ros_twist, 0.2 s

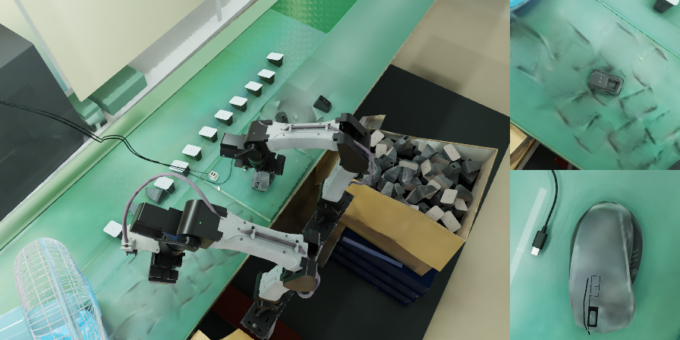R 251 -134 132, 15 -34 -93, -92 -39 0, 93. L 244 288 312, 42 22 -88, 56 -83 6, 93. Camera -103 396 1167, 30 -42 -86, -82 -57 0

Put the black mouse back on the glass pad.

finished: true
